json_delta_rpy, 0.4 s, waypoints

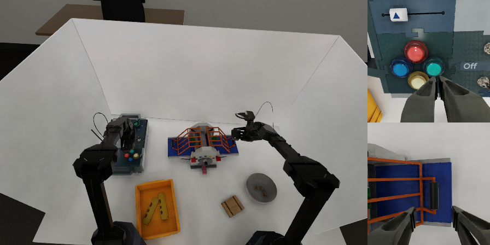R 494 -218 157, 32 24 -91, 11 -97 -21, 42. L 426 329 118, -4 -1 -100, 100 6 -4, 0. Camera -73 63 980, 62 1 -78, 5 -100 3

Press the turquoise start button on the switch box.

{"right": {"position": {"x": -0.1, "y": 0.0, "z": 0.0}}, "left": {"position": {"x": -2.8, "y": 3.4, "z": -22.4}, "rotation": {"roll": 0.0, "pitch": 0.7, "yaw": 0.4}}}
